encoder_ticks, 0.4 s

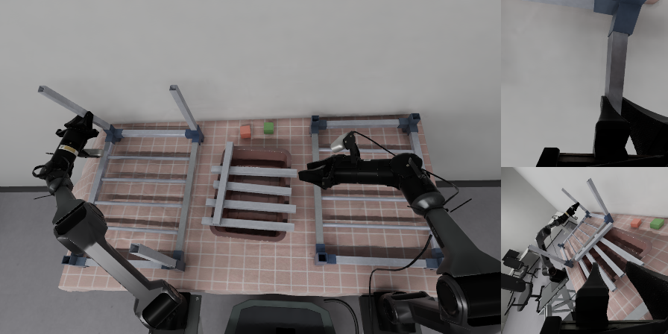R joints 5 86 -58 73 63 -63, 308 -81 257, 22 88 -42, 66 -45 -61, 49. L joints 47 142 -115 78 -54 108, 565 612 185, 99 -13 -8, 12 98 -12, 20. Camera 5 -2 941, 42 9 -90, 0 -100 -9
2109,3021,1385,2878,2764,1334,49,2586,3663,740,2931,1436,3273,20

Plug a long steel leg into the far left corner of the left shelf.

2109,3021,1385,2878,2764,1334,50,2556,3651,733,3014,1517,3254,0
